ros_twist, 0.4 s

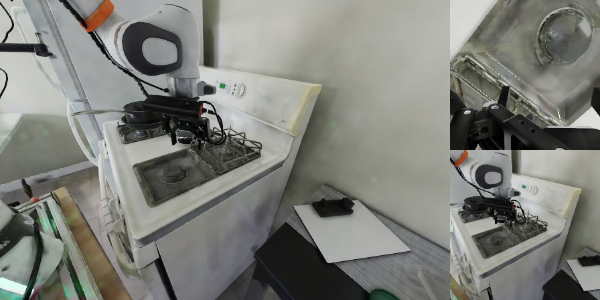R 429 -45 81, -2 2 -100, -45 89 3, 88. Camera 151 -411 353, 68 51 -53, 62 -78 5

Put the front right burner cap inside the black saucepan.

twist: {linear: {x: -0.054, y: 0.011, z: -0.048}, angular: {x: -0.01, y: 0.00, z: -0.19}}
gripper: {position: 0.088}
